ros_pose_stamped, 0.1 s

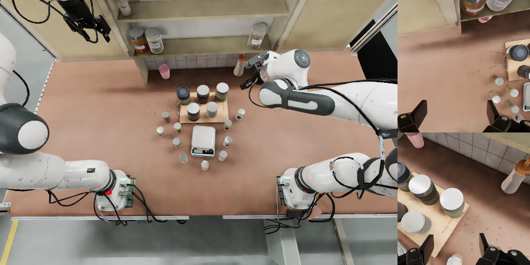R 480 -227 294, 40 29 -87, 56 -83 -2, 64. L 523 439 533, 2 -3 -100, -15 -99 2, 85. Camera -92 24 1048, 36 1 -93, -1 -100 -1
right_pose: {position: {x: 0.4798, y: -0.2274, z: 0.2937}, orientation: {x: -0.925, y: -0.282, z: -0.241, w: 0.083}}
right_gripper: {position: 0.0644}
left_pose: {position: {x: 0.5232, y: 0.4390, z: 0.5327}, orientation: {x: 0.997, y: -0.077, z: 0.011, w: 0.013}}
left_gripper: {position: 0.0847}

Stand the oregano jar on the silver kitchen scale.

right_pose: {position: {x: 0.3947, y: -0.2146, z: 0.2534}, orientation: {x: -0.932, y: -0.327, z: -0.147, w: 0.049}}
right_gripper: {position: 0.0645}
